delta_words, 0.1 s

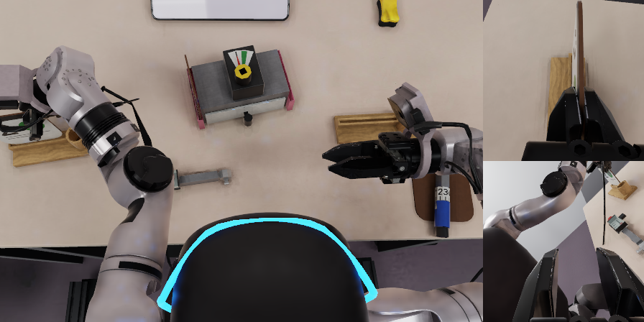R 124 479 150, -100 2 -6, -2 72 70, 29. L -350 565 247, -70 70 -13, -17 2 98, 3. Camera 671, 0 95 30, 100 0 0

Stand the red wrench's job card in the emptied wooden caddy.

R right 0 tipaway 0 open 1 L down 6 near 2 tipaway 0 close 3
